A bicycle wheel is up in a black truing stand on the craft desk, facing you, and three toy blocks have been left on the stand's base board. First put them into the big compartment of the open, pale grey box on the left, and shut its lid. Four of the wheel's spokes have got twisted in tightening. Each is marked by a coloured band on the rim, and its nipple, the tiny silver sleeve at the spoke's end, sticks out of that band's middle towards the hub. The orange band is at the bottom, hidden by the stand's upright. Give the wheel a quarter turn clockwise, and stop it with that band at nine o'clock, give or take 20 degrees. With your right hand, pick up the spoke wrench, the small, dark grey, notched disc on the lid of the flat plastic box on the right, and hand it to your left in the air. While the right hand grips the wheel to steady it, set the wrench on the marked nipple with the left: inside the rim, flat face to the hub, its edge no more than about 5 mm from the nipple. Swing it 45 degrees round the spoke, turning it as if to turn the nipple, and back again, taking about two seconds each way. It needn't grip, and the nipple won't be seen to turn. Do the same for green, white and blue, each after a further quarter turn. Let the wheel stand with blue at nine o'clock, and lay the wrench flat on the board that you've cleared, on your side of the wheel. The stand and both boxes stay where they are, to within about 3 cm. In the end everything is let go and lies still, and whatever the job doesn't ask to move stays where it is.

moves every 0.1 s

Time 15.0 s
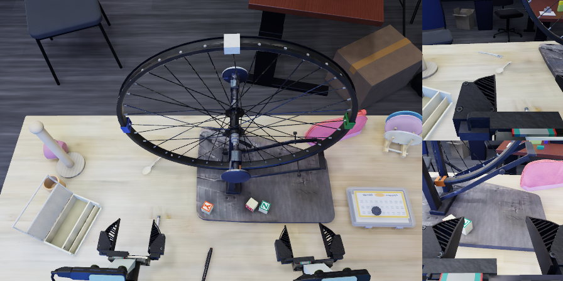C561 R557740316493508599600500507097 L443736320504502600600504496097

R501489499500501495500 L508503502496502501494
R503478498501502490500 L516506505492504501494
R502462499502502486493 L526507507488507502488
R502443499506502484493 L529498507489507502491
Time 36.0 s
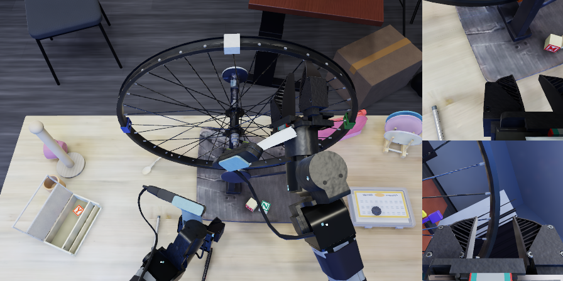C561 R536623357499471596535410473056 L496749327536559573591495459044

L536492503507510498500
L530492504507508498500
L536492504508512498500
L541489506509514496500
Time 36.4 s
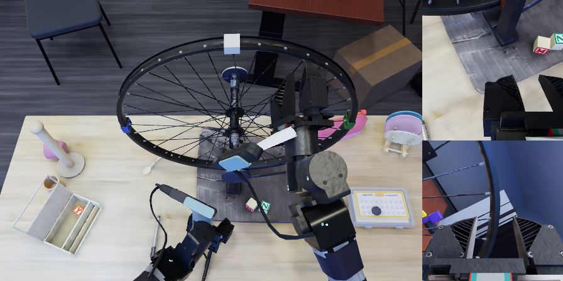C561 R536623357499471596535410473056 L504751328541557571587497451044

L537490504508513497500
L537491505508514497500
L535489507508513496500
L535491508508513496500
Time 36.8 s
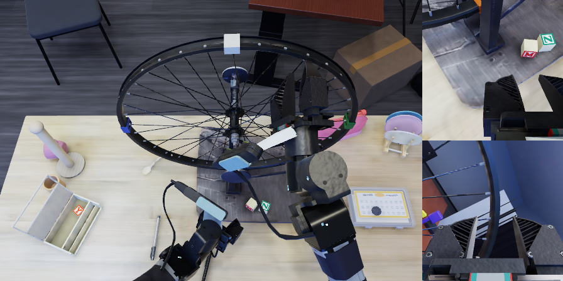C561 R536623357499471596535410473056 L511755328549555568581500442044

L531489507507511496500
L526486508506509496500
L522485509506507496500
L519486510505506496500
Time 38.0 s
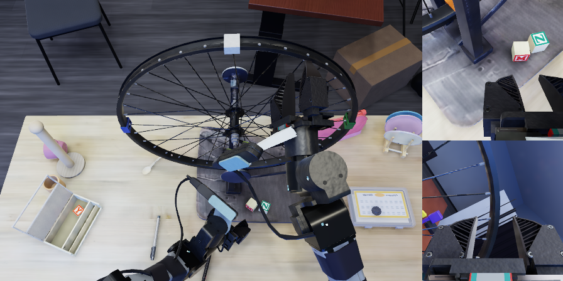C561 R536623356499471596535410473056 L518760329555555563574502433044

L509484509504501496500
L509484509503501496500
L507486507503501497500
L505491505
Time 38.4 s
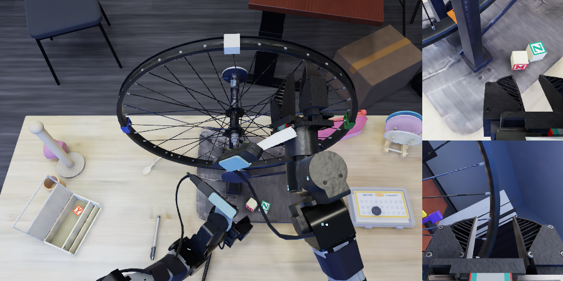C561 R536623356499471596535410473056 L520757332557551564574502433044

L502497501
hold
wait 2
L506505507500500499500
L513510513501500498500
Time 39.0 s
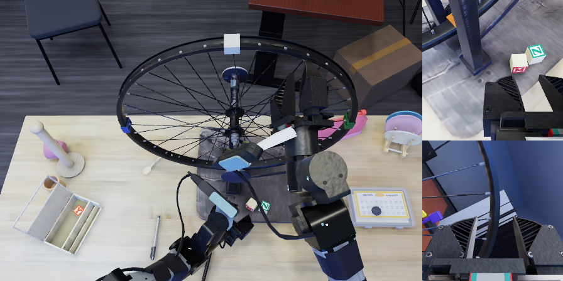C561 R536623356499471596535410473056 L520757332558551564574502432044

L516515517
L514515516
L512508513502500498500
L510504512
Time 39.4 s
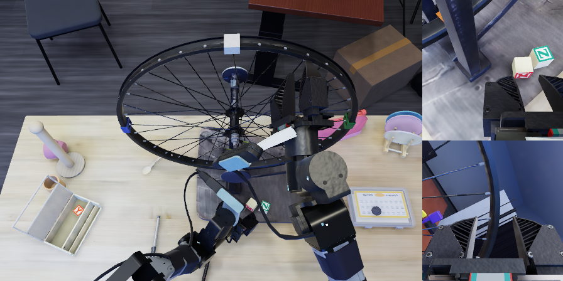C561 R536623356499471596535410473056 L525764336558552563573501432044

L508502510
L507503508501500499500
L504503505
L503503505
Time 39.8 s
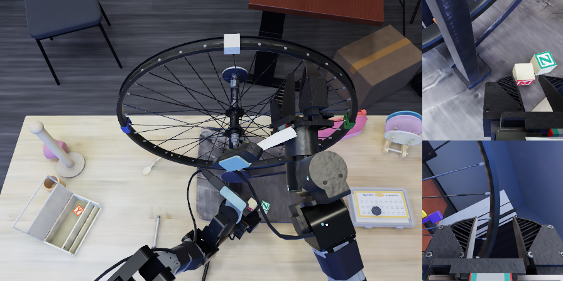C561 R536623356499471596535410473056 L527765339558551564573501432044

L503505504
L503507505
L503508504499499501500
L502506503
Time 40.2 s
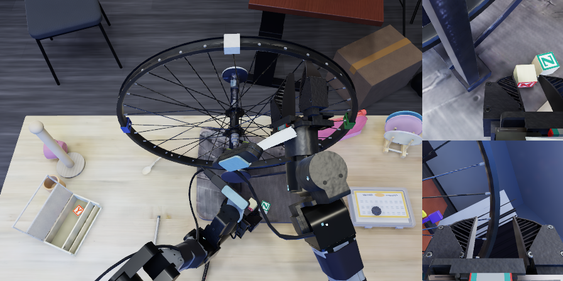C561 R536623356499471596535410473056 L528767340558551564573501432044

L501502502
L499503500
L499503500
L499503500
L499503500
L499503500
L499503499
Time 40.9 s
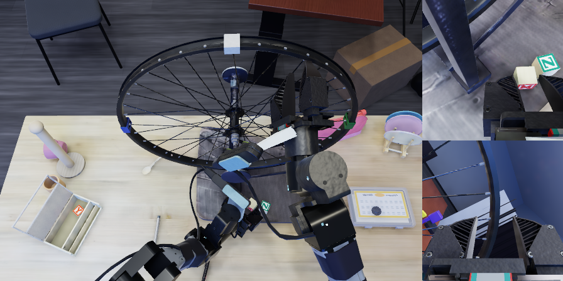C561 R536623356499471596535410473056 L529767341558551564573501432044

L499502499
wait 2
L499501499500500500495
L499501499500500500495
L499501499500500500492
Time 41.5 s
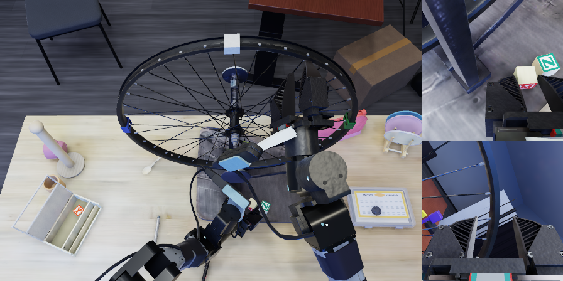C561 R536623356499471596535410473056 L529768341558551564573501432040

L499501499500500500492
L499501499500500500492
L500501499500500500492
L500501499500500500492
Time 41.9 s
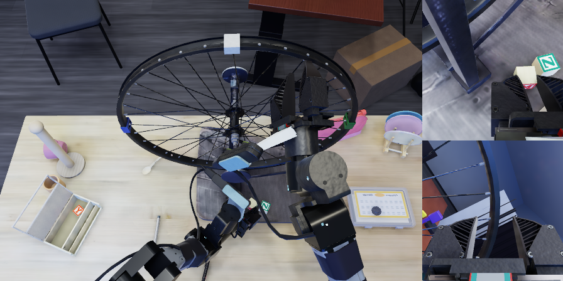C561 R536623356499471596535410473056 L529768341558551564573501432030

L500501500500500500492
L499501500500500500492
L499501500500500500495
L500501499500500500506
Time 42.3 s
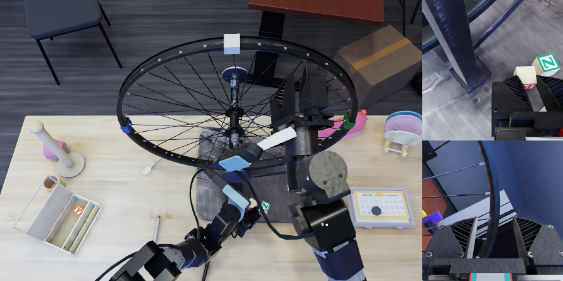C561 R536623356499471596535410473056 L529767341558551564573501432029

L492496493498499501500
L485491486497499503500
L477482480496496503500
L471473476495493503500
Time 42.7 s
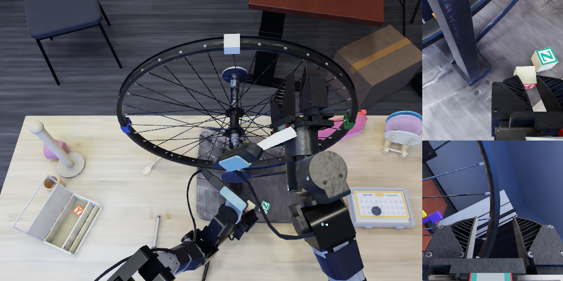C561 R536623356499471596535410473056 L526767338557552563573501432029

L467467478494488502500
L462470480493484502500
L457481479491483503500
L453491479490482504500
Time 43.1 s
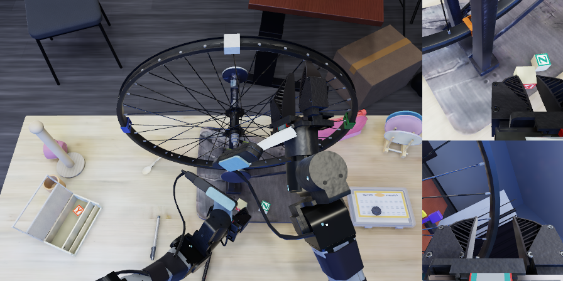C561 R536623356499471596535410473056 L519752335552551569580498441029

L448497482489482505500
L446499485490482505500
L444500487491483504500
L441502490491483504500
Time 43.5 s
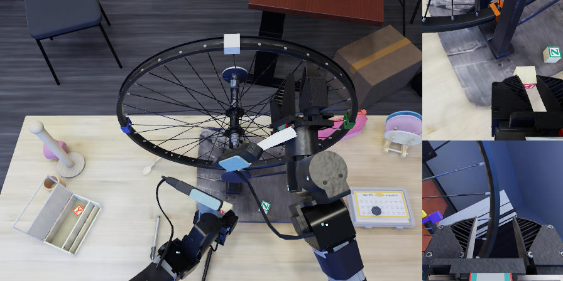C561 R536623356499471596535410473056 L505748332541556572589495454029

L440504492491483504500
L442504492492484504500
L444506490492485504500
L444506490492486504500
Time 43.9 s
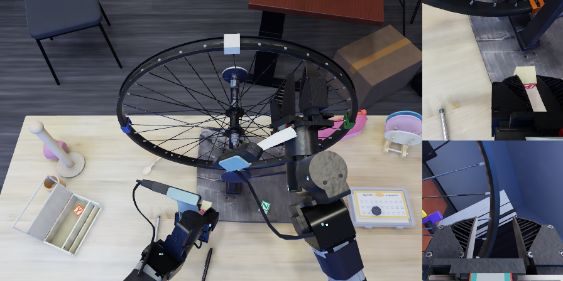C561 R536623356499471596535410473056 L490746333529559575595494468029

L445506490492486504500
L445507490492487503500
L448508488492488503500
L450509487492489502500
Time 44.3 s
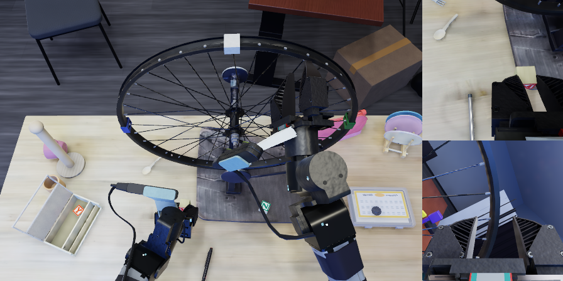C561 R536623356499471596535410473056 L474746335517562577598494484029

L453508486492490502500
L454508486492491502500
L455508485492492502500
L456508485492493502500
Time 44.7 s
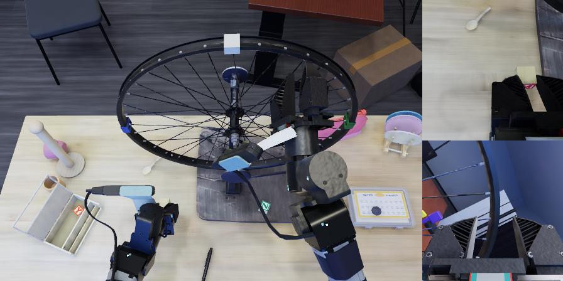C561 R536623356499471596535410473056 L460746336507564577600493497029

L457507484492494502500
L459507484492494502500
L460505484493494502500
L461502485493494501500
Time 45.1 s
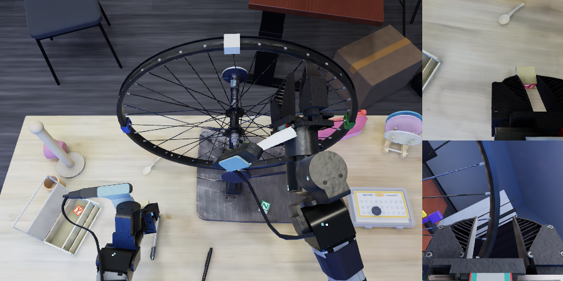C561 R536623356499471596535410473056 L443747335496568573599494511029

L461499486494494501500
L462497488495494501500
L463493490496494501500
L463492492496494501500
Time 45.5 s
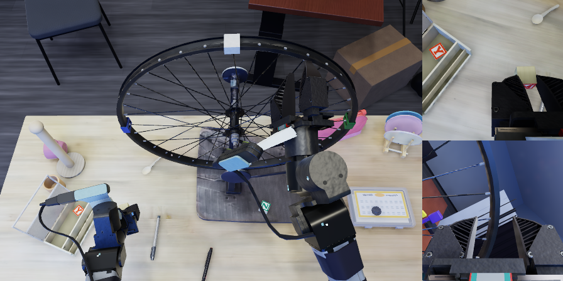C561 R536623356499471596535410473056 L429748333487570570597495523029

L462493492496493500500
L462495492495493500500
L463496491495492500500
L463496492495492500500
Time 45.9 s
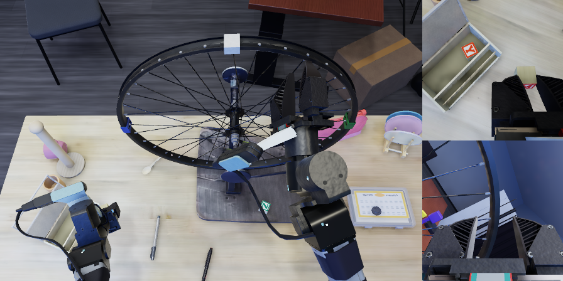C561 R536623356499471596535410473056 L412748333477572565593496537029

L463496491495491500500
L462497491495490499500
L461498491495489499500
L461500491495488499500
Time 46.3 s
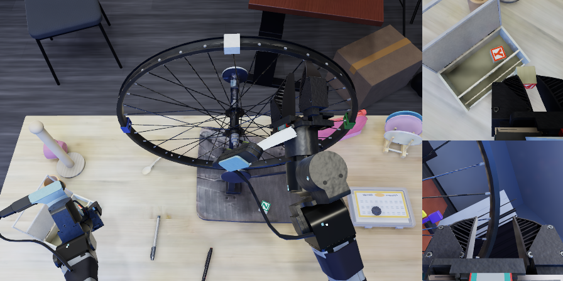C561 R536623356499471596535410473056 L400748332469574560587497549029

L475499493496492500500
L474499494496490500500
L468499494497486501500
L470497494498487501500
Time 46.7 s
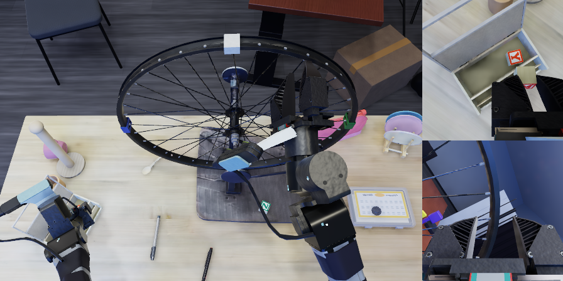C561 R536623356499471596535410473056 L391751331465577553582498557029

L468502495498484501500
L467505498498482501500
L471502500499485502500
L477504502500486502500
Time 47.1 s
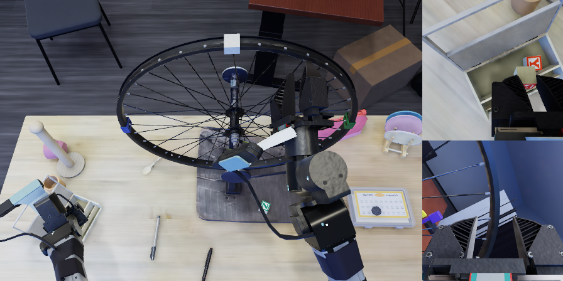C561 R536623356499471596535410473056 L383758330459580544573500568029

L482505503501489502500
L486502504501491502500
L490505504501494502500
L492504504501496503500
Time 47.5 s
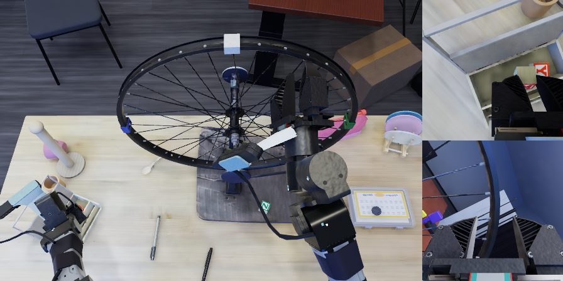C561 R536623356499471596535410473056 L380761331457580541569500572029

L493505504501497503500
L497509500
L499512496498498500500
L501513493497498499500
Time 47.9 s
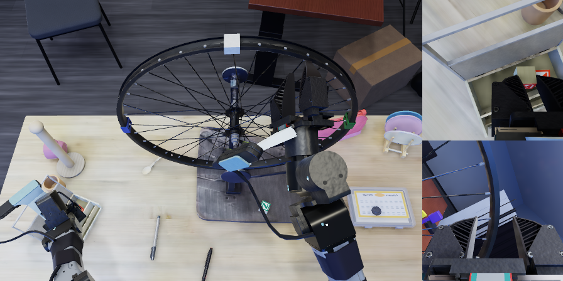C561 R536623356499471596535410473056 L378763333455579542568500573029

L501512493497498499500
L503512493497498499500
L503513493497498499500
L502510494497498499500
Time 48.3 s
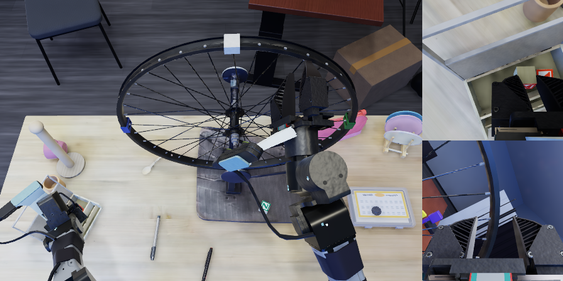C561 R536623356499471596535410473056 L378766333455579541568500573029

L502507494497498499500
L502504495
L502503495
L502503494
L501503494
